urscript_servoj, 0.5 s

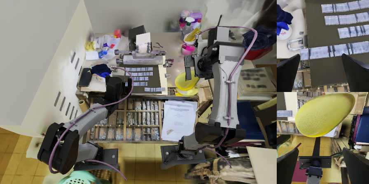R joints -10 86 111 -88 -5 -10, 273 -269 195, 47 0 -88, 2 -100 1, 87. L joints -28 76 39 11 -17 -6, 364 88 32, 90 -15 -40, -17 -98 -2, 84. Camera -118 6 745, 51 -2 -86, -5 -100 -1
servoj([-0.1781, 1.4949, 1.9446, -1.5420, -0.0848, -0.1753]) # right
rq_move(0) # right
servoj([-0.4890, 1.3181, 0.6866, 0.1963, -0.2968, -0.1092]) # left
rq_move(8) # left

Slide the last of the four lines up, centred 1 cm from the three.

servoj([-0.5150, 1.3684, 0.6915, 0.1553, -0.2399, -0.1152]) # left
rq_move(6) # left
